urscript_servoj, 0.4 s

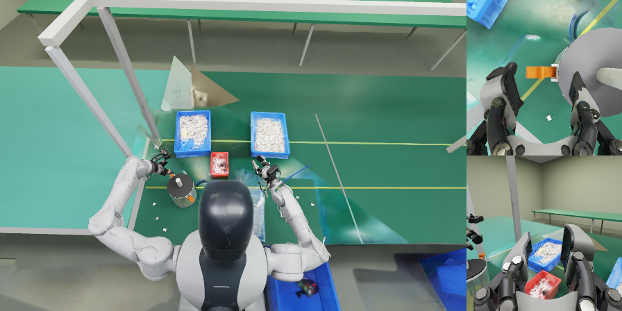R joints -68 -46 68 -104 -43 -17 -15, 515 -158 428, 68 61 40, 67 -74 0, 38. L joints 19 -25 -24 -76 15 -37 -47, 537 368 248, 42 -40 -81, -71 -70 -2, 61. Camera -108 -20 1408, 55 -1 -84, 2 -100 2
servoj([-1.1861, -0.8039, 1.1885, -1.8182, -0.7455, -0.2982, -0.2661]) # right
rq_move(174) # right
servoj([0.3315, -0.4395, -0.4208, -1.3195, 0.2561, -0.6502, -0.8145]) # left
rq_move(127) # left

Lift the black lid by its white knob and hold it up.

rq_move(175) # right
servoj([0.4472, -0.2912, -0.4321, -1.5190, 0.2721, -0.5255, -0.5933]) # left
